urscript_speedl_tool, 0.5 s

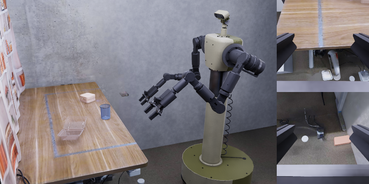R 17 971 2372, -72 68 -14, -18 1 98, 78. L 51 696 1501, -74 64 -20, -27 -1 96, 78. Base. Camera 863, 0 34 94, 100 0 0

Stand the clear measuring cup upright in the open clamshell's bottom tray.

speedl(in_tool([0.000, 0.000, 0.000, 0.00, 0.00, 0.00]), a=5) # right
rq_move(0) # right
speedl(in_tool([0.000, 0.000, 0.000, 0.00, 0.00, 0.00]), a=5) # left
rq_move(0) # left
set_base([0.051, 0.001, -0.069])
